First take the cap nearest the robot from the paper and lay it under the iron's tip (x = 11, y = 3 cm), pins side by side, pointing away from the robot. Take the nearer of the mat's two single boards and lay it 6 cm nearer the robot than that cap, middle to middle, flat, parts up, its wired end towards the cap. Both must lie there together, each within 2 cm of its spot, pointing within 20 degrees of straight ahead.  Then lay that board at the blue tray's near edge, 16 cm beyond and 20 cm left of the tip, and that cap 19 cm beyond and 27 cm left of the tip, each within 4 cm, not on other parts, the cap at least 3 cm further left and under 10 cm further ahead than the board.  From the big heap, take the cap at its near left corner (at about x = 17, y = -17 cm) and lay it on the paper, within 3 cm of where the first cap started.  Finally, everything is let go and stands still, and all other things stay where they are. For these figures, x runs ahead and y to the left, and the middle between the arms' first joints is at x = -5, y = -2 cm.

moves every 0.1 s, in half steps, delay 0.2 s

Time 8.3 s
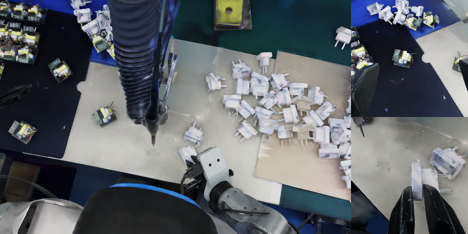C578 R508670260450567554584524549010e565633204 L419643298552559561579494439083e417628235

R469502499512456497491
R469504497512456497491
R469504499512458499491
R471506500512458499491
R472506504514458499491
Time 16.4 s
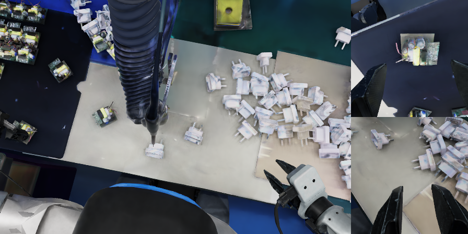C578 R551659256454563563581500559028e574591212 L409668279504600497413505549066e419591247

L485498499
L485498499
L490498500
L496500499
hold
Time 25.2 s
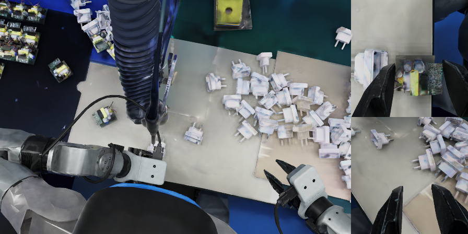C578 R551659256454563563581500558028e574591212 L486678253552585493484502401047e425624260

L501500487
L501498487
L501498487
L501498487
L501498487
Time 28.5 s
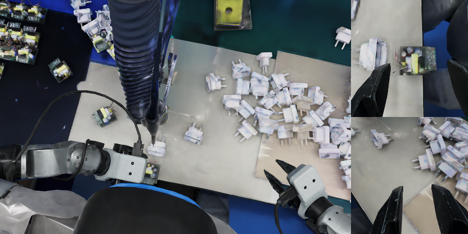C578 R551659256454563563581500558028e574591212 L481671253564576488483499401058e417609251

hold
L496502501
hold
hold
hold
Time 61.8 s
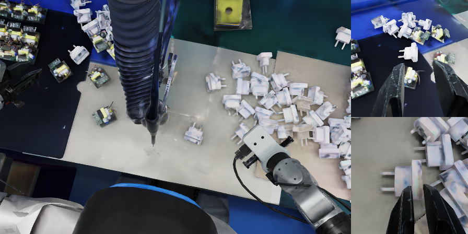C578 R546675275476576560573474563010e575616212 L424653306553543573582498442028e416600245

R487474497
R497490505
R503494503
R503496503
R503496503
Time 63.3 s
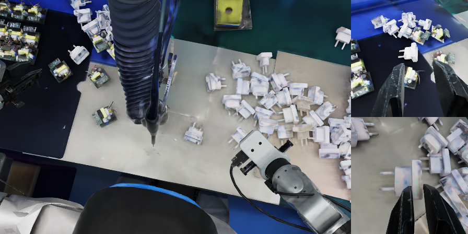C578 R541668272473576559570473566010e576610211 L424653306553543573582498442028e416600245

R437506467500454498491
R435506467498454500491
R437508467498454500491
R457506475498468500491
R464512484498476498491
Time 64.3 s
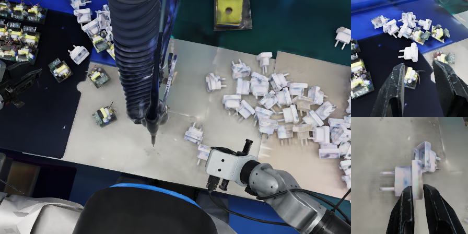C578 R521671264449576540531473591010e575617215 L424653306553543573582498443028e416600245

R489518496498494498491
R491518498
R487518499
R489516498
R491510498
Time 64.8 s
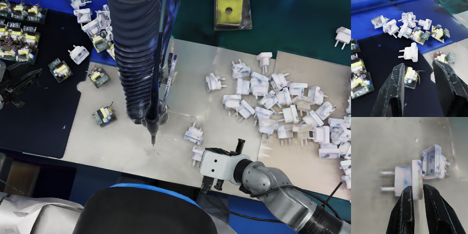C578 R519674264448577537527474593010e574621217 L424653306553543573582498443028e416600245

R495504497
R495502497
R495500497
R496500499
hold
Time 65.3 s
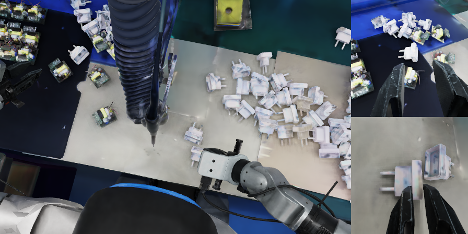C578 R518676264448577537526474593010e573622217 L424653306553543573582498443028e416600245

hold
hold
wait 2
R500500500500498500515
R500500500500500500515
R500500500500500500511
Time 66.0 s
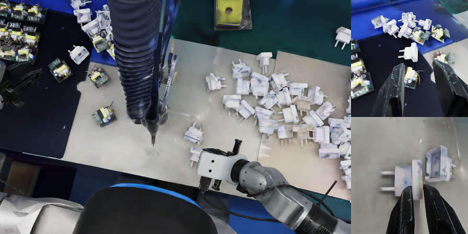C578 R518676264447577536526474593011e573623217 L424653306553543573582498443028e416600245

hold
hold
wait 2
R505486497
R511474493
R531442493
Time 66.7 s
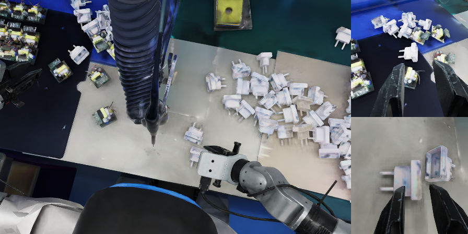C578 R518675263448577536525474593023e573621217 L424653306553543573582498443028e416600245

R543418492
R555396500
R556384510504498507500
R532418515506498509500
R504452520508500510500
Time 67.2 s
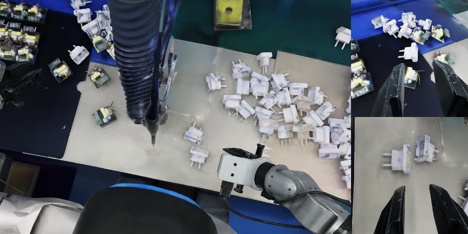C578 R529662261451580534525475594023e576604214 L424653306553543573582498443028e416600245

R491480516506502509500
R504494507
R506498507
R505498505
R507500505
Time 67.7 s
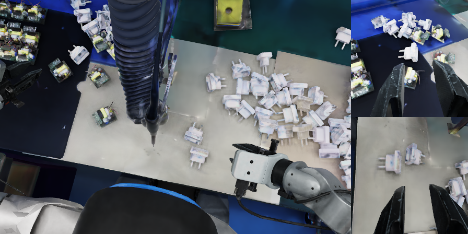C578 R530654262447577536525474593023e574591214 L424653306553543573582498443028e416600245

R505500503
hold
hold
hold
hold
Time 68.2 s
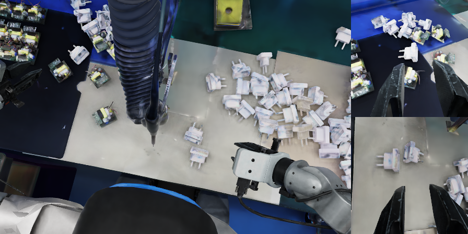C578 R531654263448577536526474593023e574591214 L424653306553543573582498443028e416600245

hold
hold
hold
hold
hold
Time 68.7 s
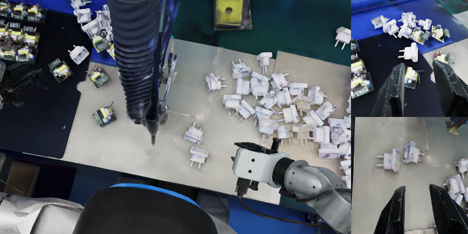C578 R531654263448577536525474593023e574591214 L424653306553543573582498443028e416600245

hold
hold
hold
hold
hold
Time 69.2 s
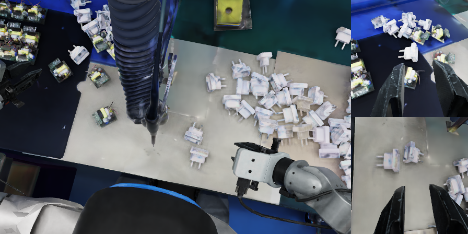C578 R531654263448577536525474593023e574591214 L424653306553543573582498443028e416600245

done
